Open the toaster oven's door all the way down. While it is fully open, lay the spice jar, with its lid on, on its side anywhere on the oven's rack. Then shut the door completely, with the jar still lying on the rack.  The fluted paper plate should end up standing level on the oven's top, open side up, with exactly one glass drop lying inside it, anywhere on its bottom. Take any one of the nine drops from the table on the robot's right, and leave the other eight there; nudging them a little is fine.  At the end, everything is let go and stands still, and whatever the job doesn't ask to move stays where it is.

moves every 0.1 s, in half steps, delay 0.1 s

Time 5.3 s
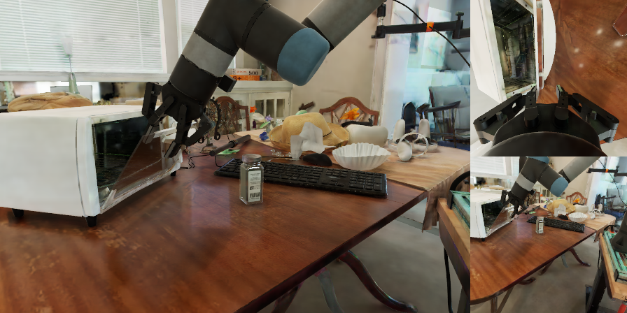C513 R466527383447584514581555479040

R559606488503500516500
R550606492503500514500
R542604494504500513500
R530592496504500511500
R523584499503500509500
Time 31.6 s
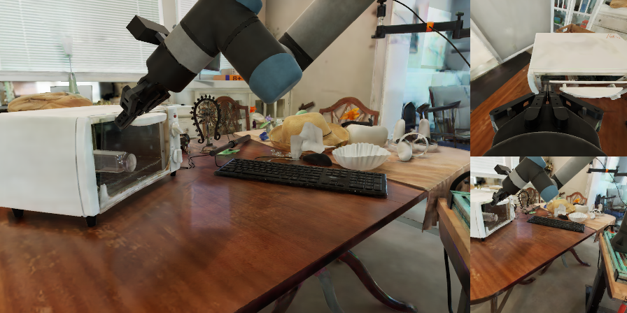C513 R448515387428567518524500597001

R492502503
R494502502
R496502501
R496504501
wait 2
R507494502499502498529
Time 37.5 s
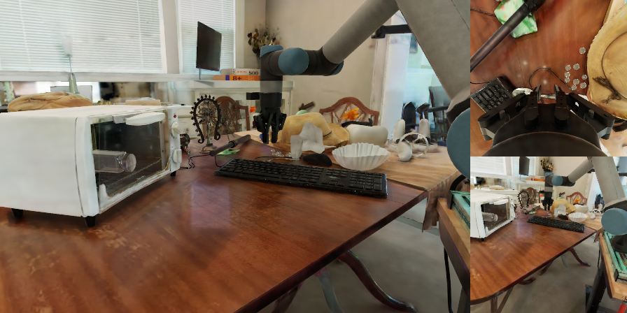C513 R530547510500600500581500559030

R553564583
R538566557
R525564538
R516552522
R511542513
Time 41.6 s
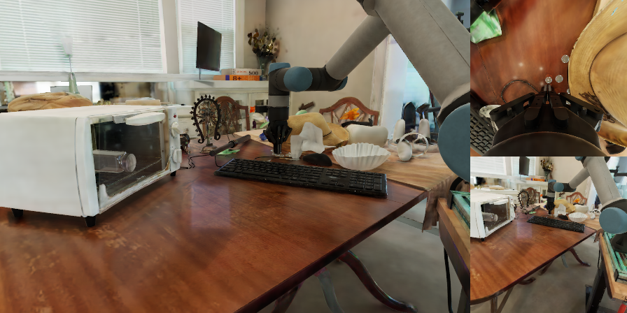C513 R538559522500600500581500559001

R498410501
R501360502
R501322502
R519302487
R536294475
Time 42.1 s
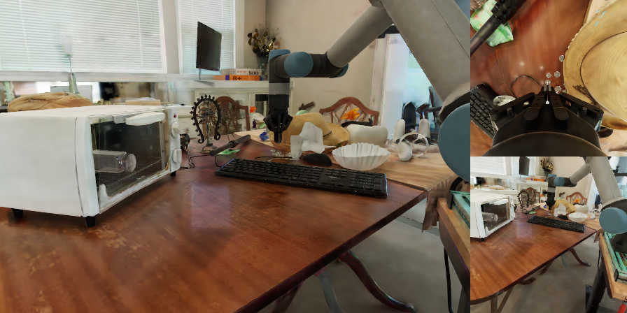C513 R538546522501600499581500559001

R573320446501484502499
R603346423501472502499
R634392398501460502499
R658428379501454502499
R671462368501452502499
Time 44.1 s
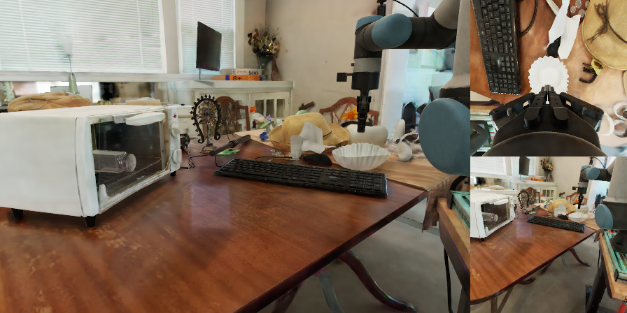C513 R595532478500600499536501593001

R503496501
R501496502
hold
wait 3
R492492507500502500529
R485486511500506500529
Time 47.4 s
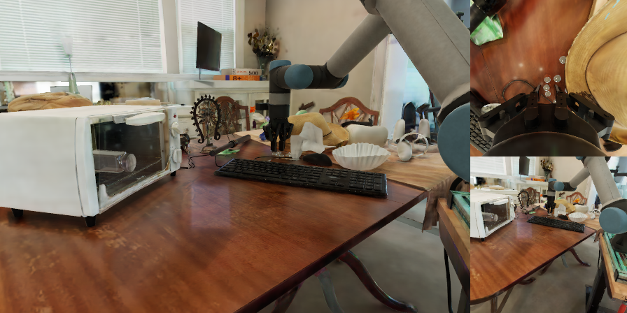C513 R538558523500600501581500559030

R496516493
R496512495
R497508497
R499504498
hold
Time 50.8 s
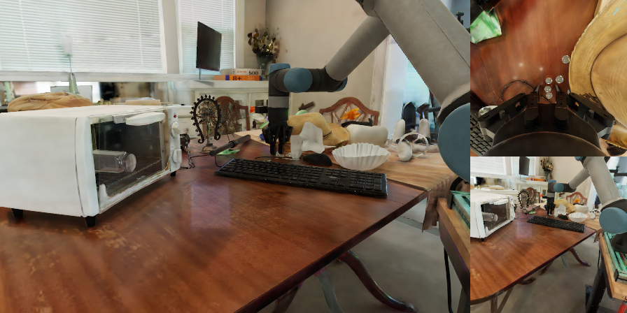C513 R537560523500600500581500559030

R500504500
hold
hold
hold
hold
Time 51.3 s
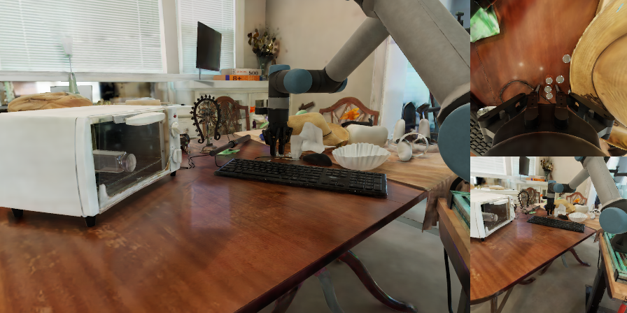C513 R537561522500600500581500559030

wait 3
R500498500500500500470
R500498500500500500470
R500498500500500500470
hold
R500498500500500500482
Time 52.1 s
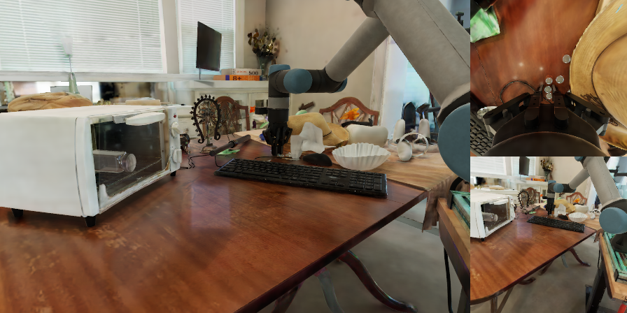C513 R537561522500600500581500559015

R500498500500500500487
R500498500500500500487
R500498500500500500487
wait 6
R500486500
R500476500
R500442500
R500412500
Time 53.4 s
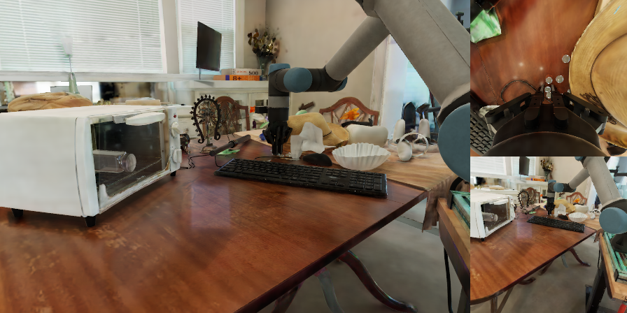C513 R537559522500600500581500559013

R502366499
R504330499
R520312485
R538304470
R574330443500486500490
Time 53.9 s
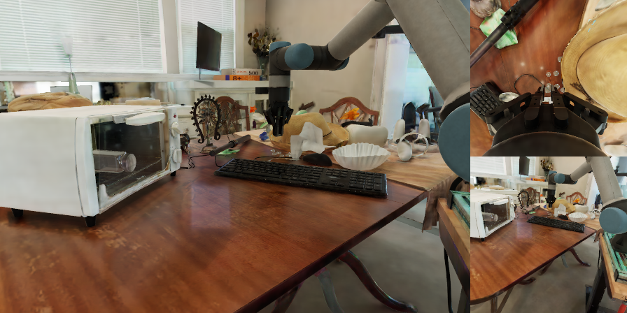C513 R538540522500600500581500559013

R603358419500474500490
R635404393500464500490
R658442375500458500490
R671476362500456500490
R680498357500454500490
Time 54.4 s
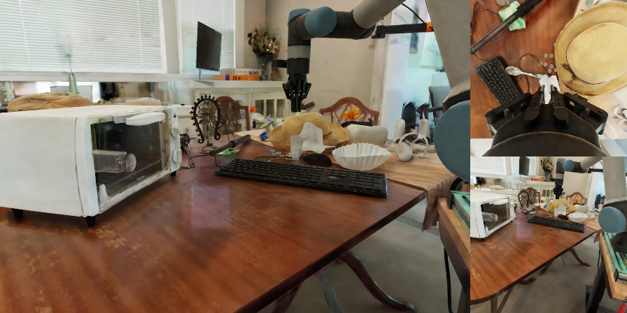C513 R554519510500600500573500569013

R677522356500454500490
R674542359500454500490
R657560371500456500490
R641572385498460501490
R613574405498466501490
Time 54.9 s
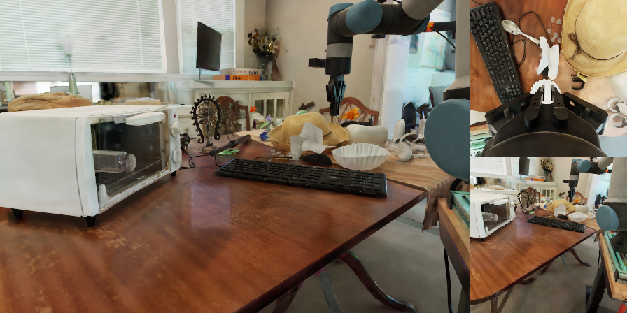C513 R580522490500600500554500584013

R592574422498470501490
R566562444500478500490
R547550459500482500490
R529534473500490500490
R516522484500494500490
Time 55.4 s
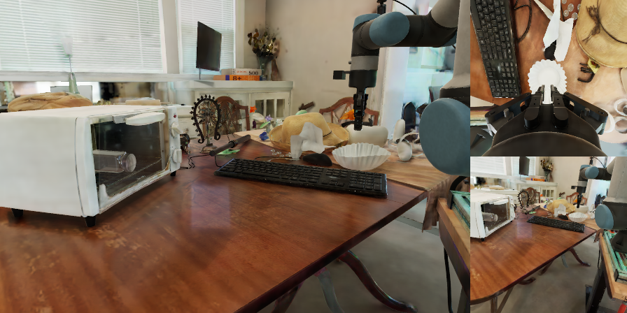C513 R593531479500600500542500591013

R509514490
R504510494
R503506495
R501506496
R499504498
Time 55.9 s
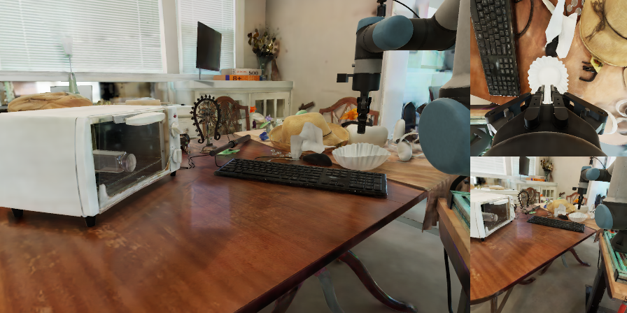C513 R595533478500600500540500592013

hold
hold
hold
hold
hold
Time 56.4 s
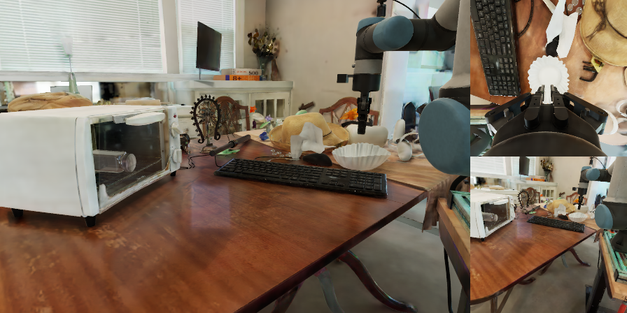C513 R595533478500600500540500592013

hold
hold
hold
hold
hold
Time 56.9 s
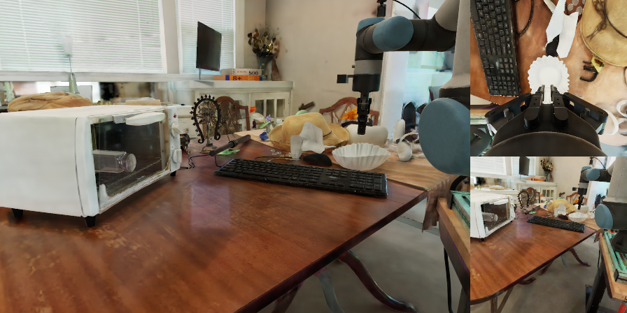C513 R595534478500600500540500592013

hold
hold
hold
hold
hold
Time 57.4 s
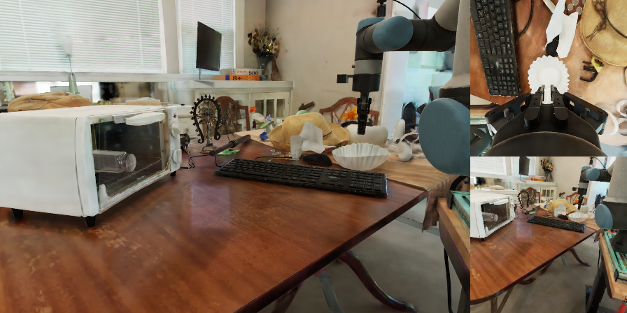C513 R595534478500600500540500592013

hold
hold
hold
hold
hold
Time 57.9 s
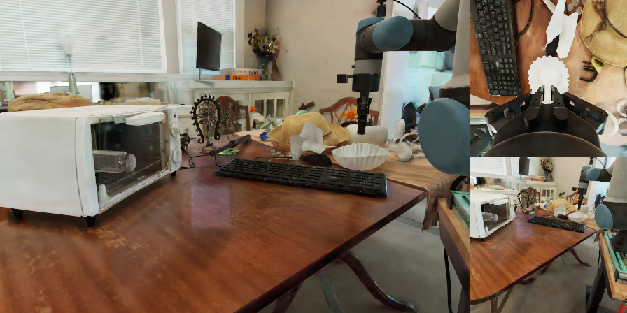C513 R595534478500600500540500592013

hold
hold
hold
hold
hold
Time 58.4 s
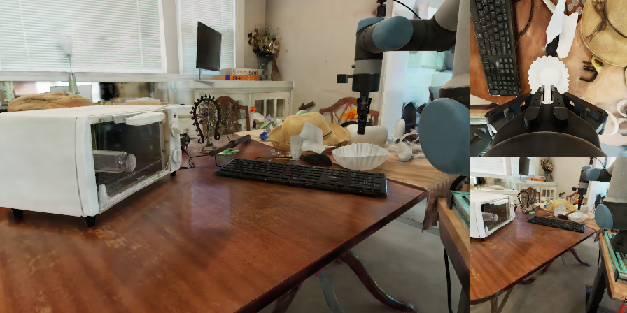C513 R595534478500600500540500592013

hold
hold
hold
hold
hold
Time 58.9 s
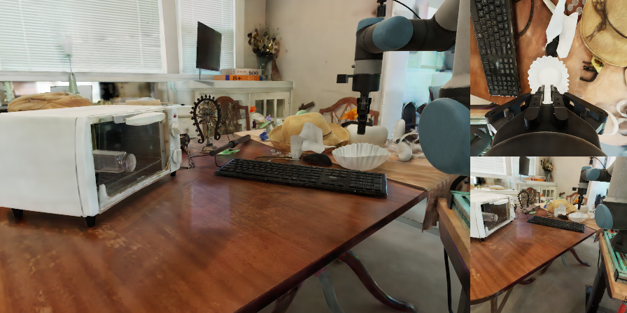C513 R595534478500600500540500592013

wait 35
R499512498
R499522498
R499552498
R499582498
R499602498
R499616498
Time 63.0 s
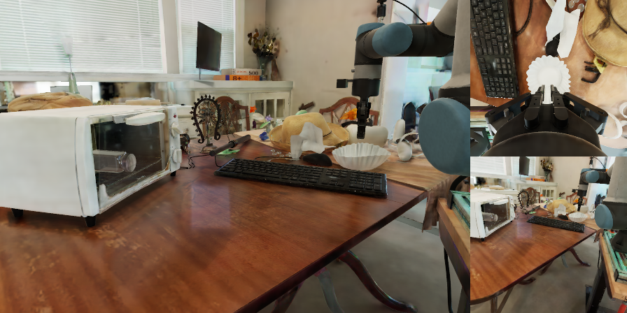C513 R595538478500600501540500592013

R497608497
R497598497
R497576497
R499560496
R499540498
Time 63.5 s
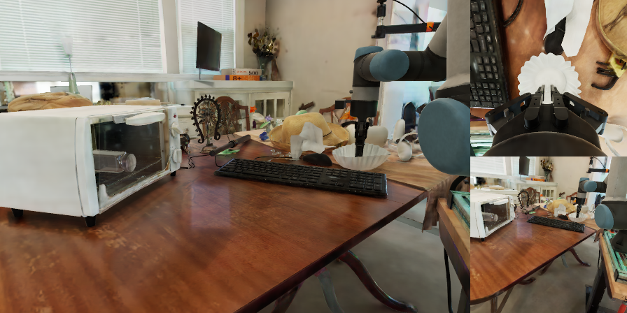C513 R595553478500600501540500592013

R499526498
R499516498
R499510498
R499508498
R499506498
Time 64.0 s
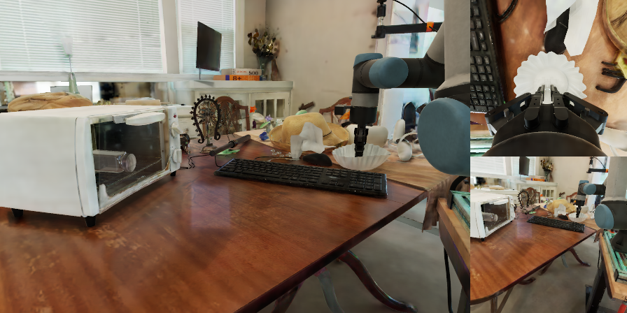C513 R595557478500600501540500592013

hold
hold
hold
hold
hold
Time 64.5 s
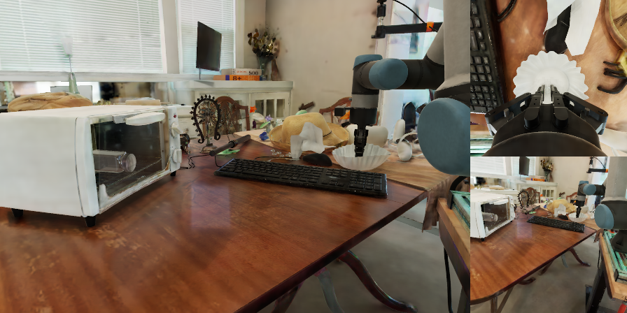C513 R595557477500600500540500592013

hold
hold
hold
hold
hold
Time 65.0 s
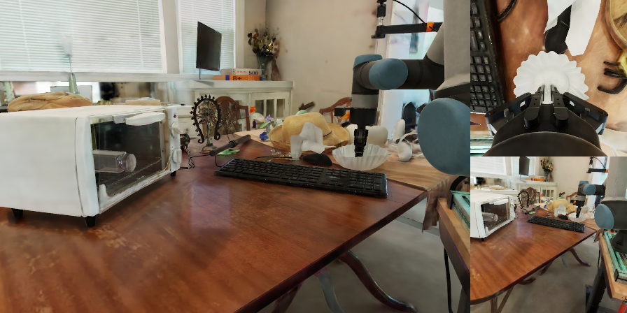C513 R595557477500600500540500592013

hold
hold
hold
hold
hold
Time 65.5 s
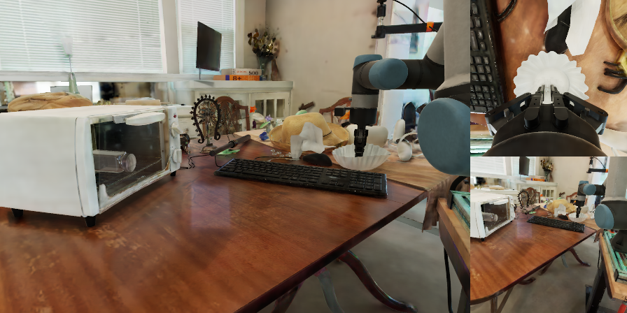C513 R595557477500600500540500592013

hold
hold
hold
hold
hold
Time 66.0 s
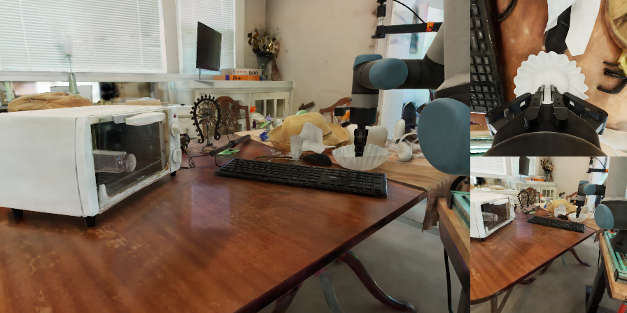C513 R595557477500600500540500592013

hold
hold
hold
hold
hold
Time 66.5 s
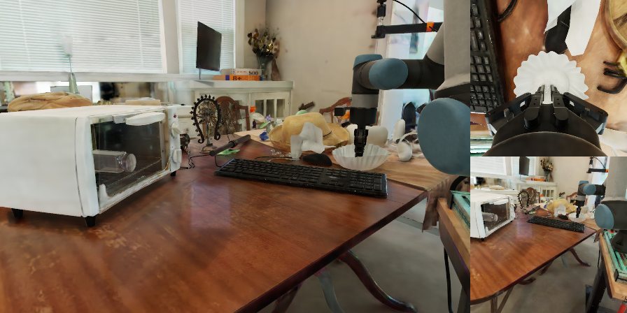C513 R595557477500600500540500592013

hold
hold
hold
hold
hold
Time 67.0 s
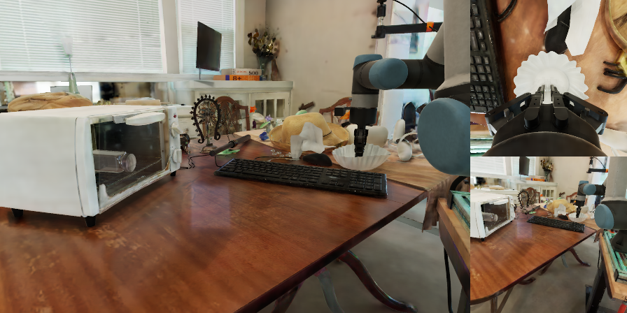C513 R595557477500600500540500592013

hold
hold
hold
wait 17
R500498500500500500522
R500498500500500500522
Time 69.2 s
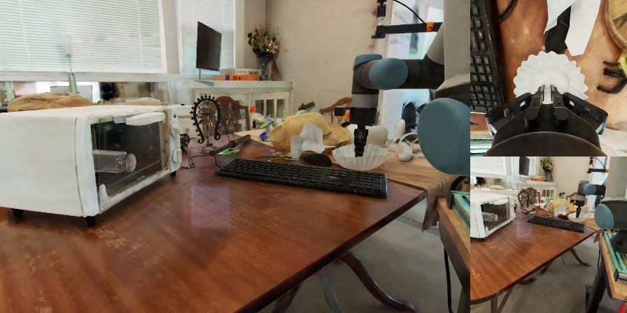C513 R595557477500600500540500592013

R500488500500500500522
R500476500500500500522
R499444498500500500515
R499416496
R491406480509500495500
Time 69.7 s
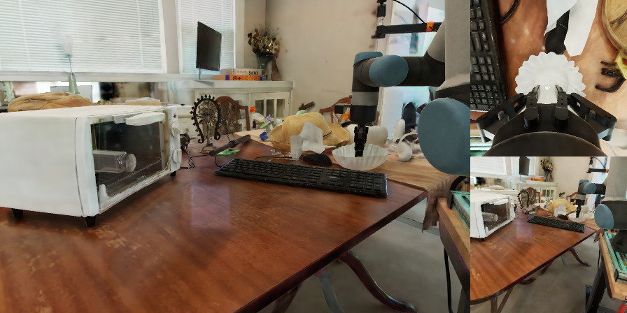C513 R595554477500600500540500592035

R486406465518500492500
R476428443537500483500
R468452424549500477500
R466478417557500474500
R466494417559500474500
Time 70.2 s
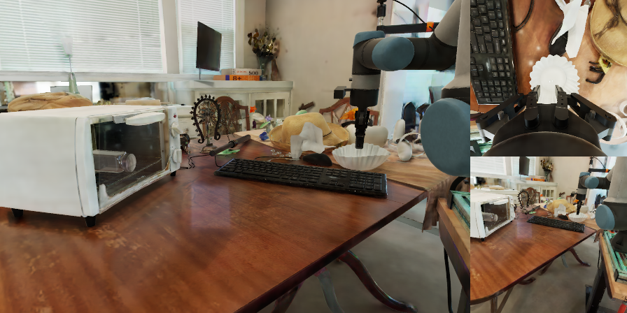C513 R592542472506599513539486591035

R473520433550500479500
R481538451541500484500
R494556477526500489500
R503570497517500494500
R506566506508500497500
